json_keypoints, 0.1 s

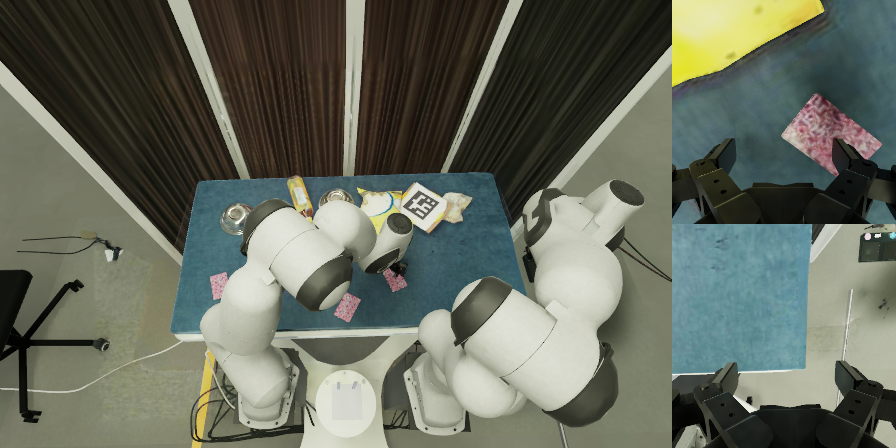R 293 -531 250, 0 0 -100, 6 -100 0, 85. L 335 -103 31, 2 2 -100, -45 -89 -3, 85. Camera -133 39 1189, 48 2 -88, 3 -100 0
{"right": {"points": [292.5, -530.5, 369.7, 290.0, -478.7, 249.5, 296.1, -583.4, 250.0]}, "left": {"points": [332.4, -105.6, 150.8, 311.0, -149.5, 29.4, 358.1, -56.2, 32.4]}}

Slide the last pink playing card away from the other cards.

{"right": {"points": [292.8, -530.7, 369.4, 290.3, -479.0, 249.1, 296.4, -583.6, 249.7]}, "left": {"points": [331.7, -106.1, 131.5, 309.9, -149.4, 10.0, 357.1, -56.2, 13.2]}}
